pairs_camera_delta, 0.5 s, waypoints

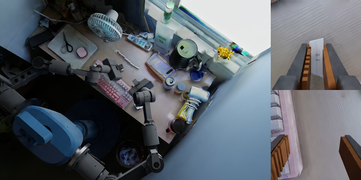R 1 -32 1339, -28 -23 93, 79 -60 9, 39. L -96 -132 1415, 43 -5 90, 41 90 -15, 8. Camera 1421, -1 -16 -99

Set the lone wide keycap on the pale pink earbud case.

R: position x=+0 y=+0 z=+0 grip=+1 | L: position x=-161 y=-96 z=-24 rotation rx=-0.1 ry=+1.6 rz=+14.2 grip=-7
